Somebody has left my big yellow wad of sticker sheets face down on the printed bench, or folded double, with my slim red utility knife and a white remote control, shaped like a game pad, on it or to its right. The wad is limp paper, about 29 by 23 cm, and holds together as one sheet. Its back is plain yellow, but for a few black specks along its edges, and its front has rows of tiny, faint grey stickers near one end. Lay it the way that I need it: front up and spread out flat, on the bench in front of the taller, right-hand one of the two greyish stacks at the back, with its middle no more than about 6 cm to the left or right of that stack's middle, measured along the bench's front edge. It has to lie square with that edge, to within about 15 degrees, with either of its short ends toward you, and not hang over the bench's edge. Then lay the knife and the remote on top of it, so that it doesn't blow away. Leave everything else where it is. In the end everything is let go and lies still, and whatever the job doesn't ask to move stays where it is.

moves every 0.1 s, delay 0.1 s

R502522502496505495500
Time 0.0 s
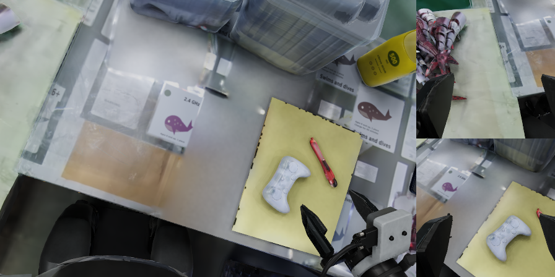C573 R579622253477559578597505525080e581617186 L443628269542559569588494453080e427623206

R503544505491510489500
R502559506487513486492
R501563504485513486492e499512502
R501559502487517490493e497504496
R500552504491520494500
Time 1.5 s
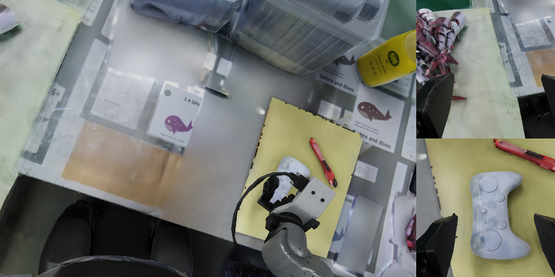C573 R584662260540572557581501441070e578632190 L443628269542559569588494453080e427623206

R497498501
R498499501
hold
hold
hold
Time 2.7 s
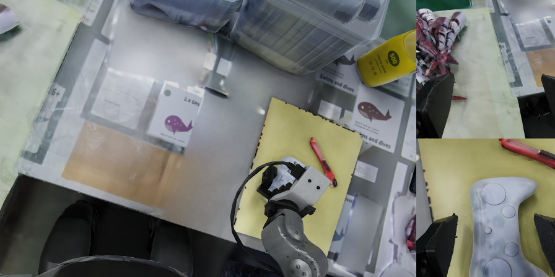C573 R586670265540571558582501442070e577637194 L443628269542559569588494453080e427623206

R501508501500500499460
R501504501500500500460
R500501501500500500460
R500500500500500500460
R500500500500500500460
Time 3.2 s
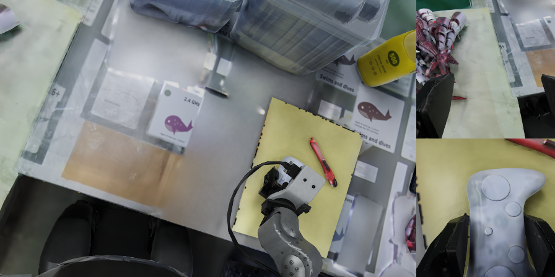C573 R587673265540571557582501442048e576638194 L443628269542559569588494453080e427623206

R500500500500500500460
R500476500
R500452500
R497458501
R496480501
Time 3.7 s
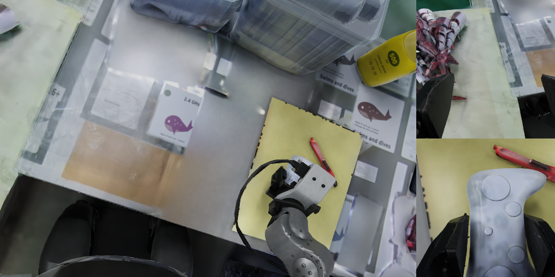C573 R588664265542571557582498442048e579635195 L443628269542559569588494453080e427623206

R498496500
R500498501
R501498501
R500498501
hold
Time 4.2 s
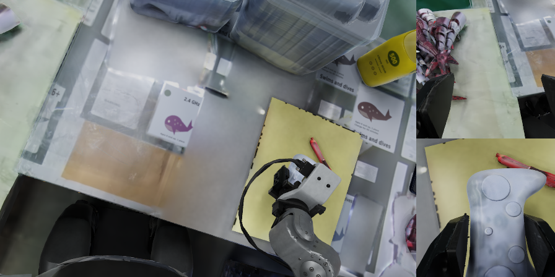C573 R587662265541571557582500442048e580633196 L443628269542559569588494453080e427623206

hold
hold
R481500514500494500490
R461501528500489500490
R446504536499484501490
R444509533497484500490
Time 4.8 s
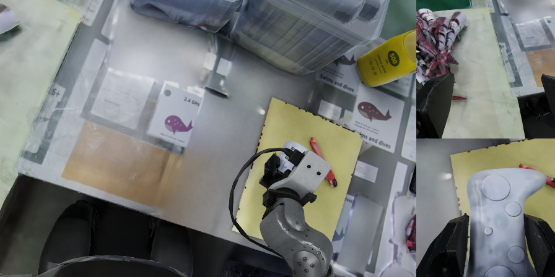C573 R579660273536569563586501449048e581636203 L443628269542559569588494453080e427623206

R444512531496484500490
R445512531495484499490
R447511532496484498490e487506551
R448511533496484498490e483502549
R448511533497485498490
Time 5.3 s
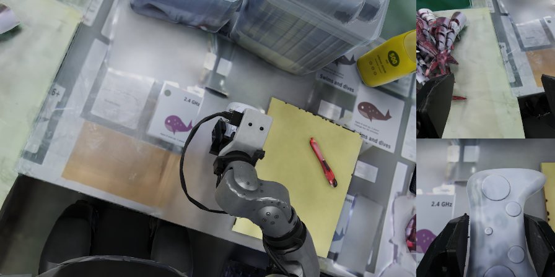C573 R553660289517570570596502473048e576641227 L443628269542559569588494453080e427623206

R447510534497485498490
R448508535498484497490
R450507536499484497490
R454509534499484497490
R457510532499485497490
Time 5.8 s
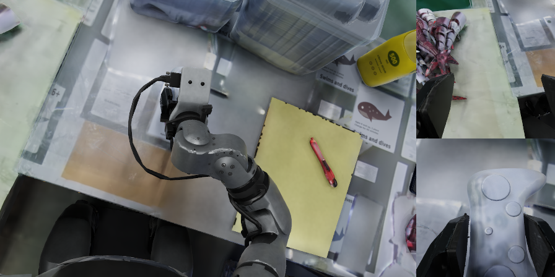C573 R528663305500571571600502498048e564640245 L443628269542559569588494453080e427623206

R472523523500490497490e475500514
R484534514500496498490e480509502
R496528508
R499515506502500498490
R498504504503499498515
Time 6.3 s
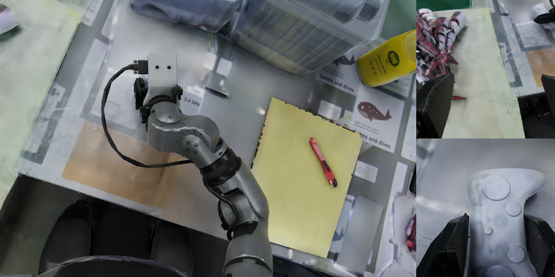C573 R518674311494573568600501508048e555641250 L443628269542559569588494453080e427623206

R496501502502498499515
R497500501501498499512
R496497501
R497497502
R497497502
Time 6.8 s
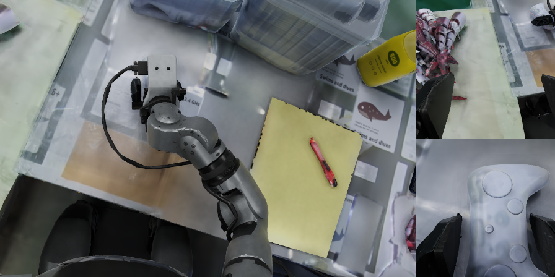C573 R518675311494572569600501508062e555641250 L443628269542559569588494453080e427623206

R497497502
R498497501
R499498501
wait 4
R499478500
R499456500
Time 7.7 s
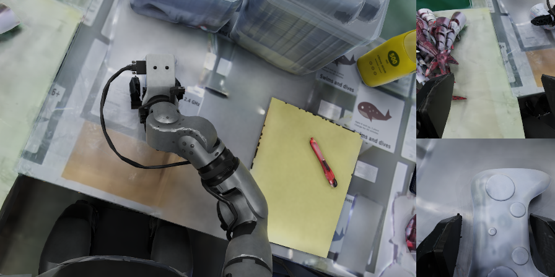C573 R518674312494571570600499509062e555641250 L443628269542559569588494453080e427623206

R505448496
R511454492
R528475484501498501496
R540491478503495501500e531510474
R550501474504494501493e537514462
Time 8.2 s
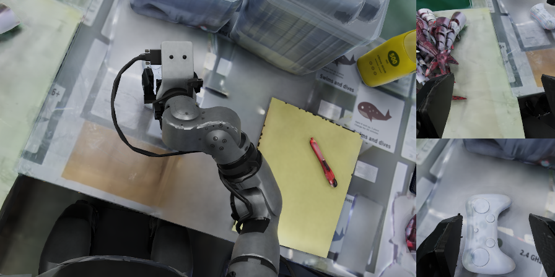C573 R525657309495570571600498509060e561636251 L443628269542559569588494453080e427623206

R548500475505493501495
R554498477507495499493
R551500476507495500495
R552500477507495500493
R553498478507495500495
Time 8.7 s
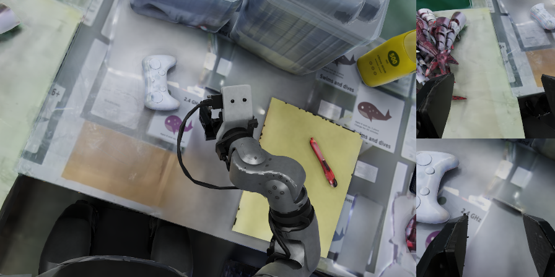C573 R548661297488567573598499518049e578638230 L443628269542559569588494453080e427623206

R555497479506496500500
R555496479504497500500
R556495480502498500500
R559496480500499499500
R561497478499499499500
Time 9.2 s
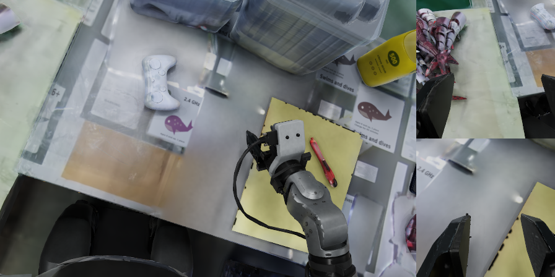C573 R571664285482566573597500523045e586629209 L443628269542559569588494453080e427623206

R562498477498499499500
R563499475498499499500
R563500474497499498500
R564501471496500498500
R564502470495500498500
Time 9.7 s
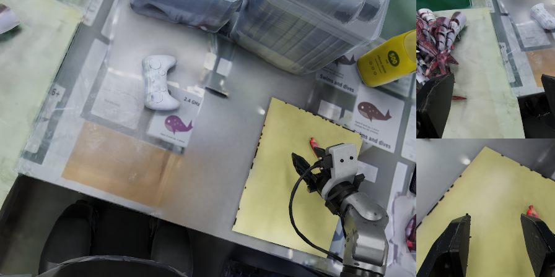C573 R593664276479568570596503527045e587622203 L443628269542559569588494453080e427623206

R543503477496501499500
R524504484497502498500
R509503490497501499500
R507500494
R507500494
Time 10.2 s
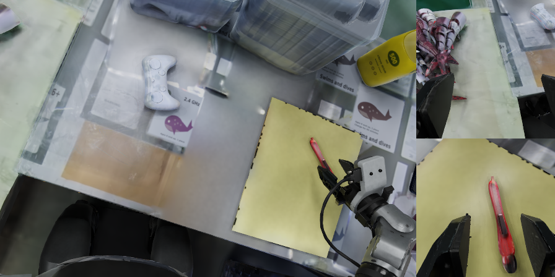C573 R608665270478570568596502529045e587622207 L443628269542559569588494453080e427623206

R506499495
R505499497
R503498499
R502498500
hold
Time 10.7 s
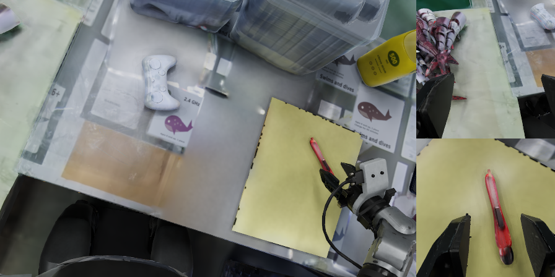C573 R609665269480572567596502527045e587621207 L443628269542559569588494453080e427623206

hold
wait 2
R501507508500502500500
R501514515500504500500
R501522514499504500500
R500528506497502500500
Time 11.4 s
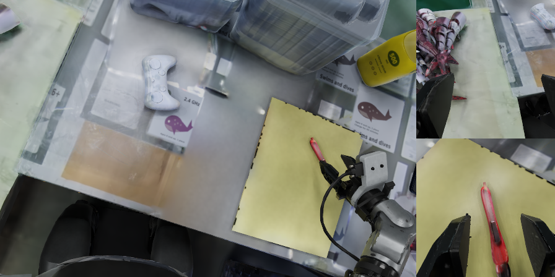C573 R609666274481569570597502525045e587623209 L443628269542559569588494453080e427623206

R500524501
R500519498
R500512497498499499460
R499507499499499499460
R498504500499499499470
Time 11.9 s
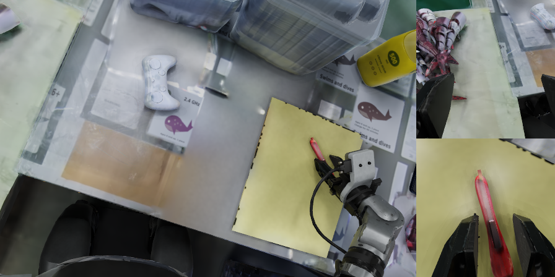C573 R609674275482571568597502523023e586627212 L443628269542559569588494453080e427623206

R498503500499499500486
R497503500499499500486
R498503499499499500486
R498479500
R498455499
R497460501
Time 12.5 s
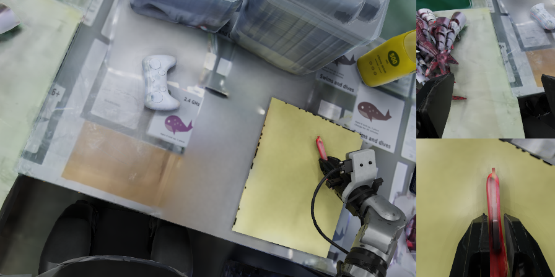C573 R610671274483573567597501524014e587626212 L443628269542559569588494453080e427623206

R495477506503500502490
R497493505503500502490
R500496502
R501496502
R501496502
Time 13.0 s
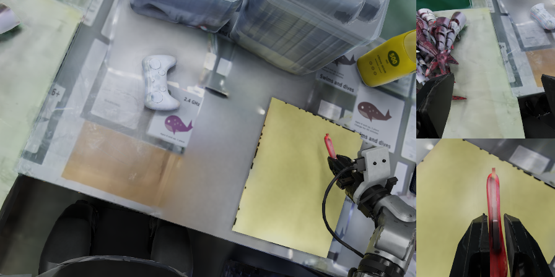C573 R609663274482572567597502524014e588620210 L443628269542559569588494453080e427623206

R501498501
R501498501
hold
hold
hold
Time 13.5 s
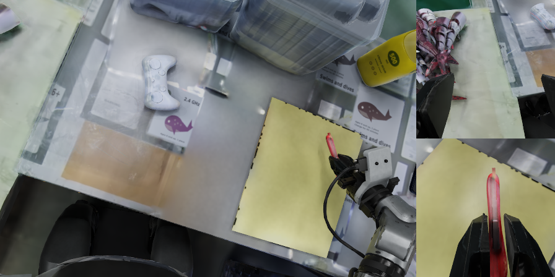C573 R609663274482571568597502524014e588620209 L443628269542559569588494453080e427623206

R512501484500509500490
R525502467500517500490
R533500458500522500490
R535494462503522499490
R535496460503522500490
R536498457502523499490
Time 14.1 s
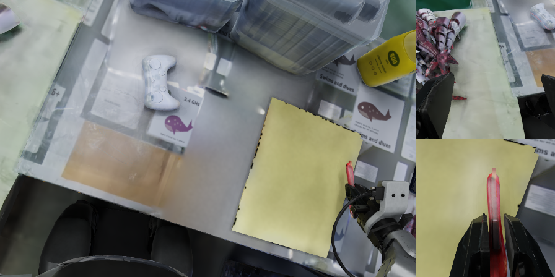C573 R621664259500572569600502498014e587618200 L443628269542559569588494453080e427623206

R537499455501524499490
R537500454501524499490
R534505457500523500490
R531510458499522500490
R520523469499514500490
